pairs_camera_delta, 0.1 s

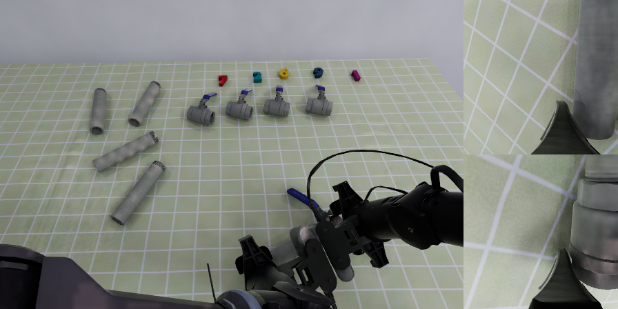R 202 132 561, -14 25 96, -41 -90 17, 43. L 41 198 504, -13 12 98, 40 91 -6, 42. Camera 551, -2 -62 -78

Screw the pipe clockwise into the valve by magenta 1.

R: position x=+0 y=+0 z=+0 grip=-12 | L: position x=-3 y=-3 z=-1 rotation rx=-19.0 ry=+9.5 rz=-5.1 grip=+14
